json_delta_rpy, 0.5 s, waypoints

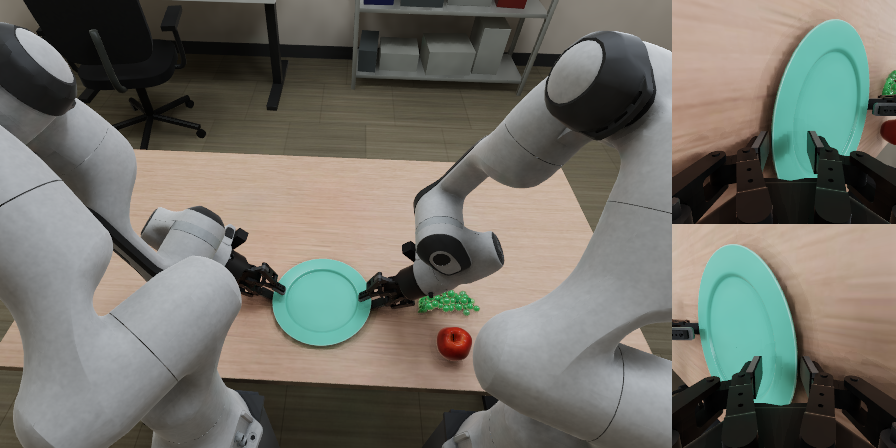R 330 -32 31, 0 71 -71, 1 -71 -71, 36. L 331 206 31, 0 -71 -70, 0 -70 71, 36. Camera -173 22 880, 65 4 -75, 8 -100 1

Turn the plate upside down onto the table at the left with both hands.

{"right": {"position": {"x": 0.1, "y": 0.1, "z": 1.5}, "rotation": {"roll": 3.1, "pitch": 0.2, "yaw": 0.2}, "grip": 0.15}, "left": {"position": {"x": 0.3, "y": 0.1, "z": 0.9}, "rotation": {"roll": -2.9, "pitch": -0.1, "yaw": 0.2}, "grip": 0.15}}
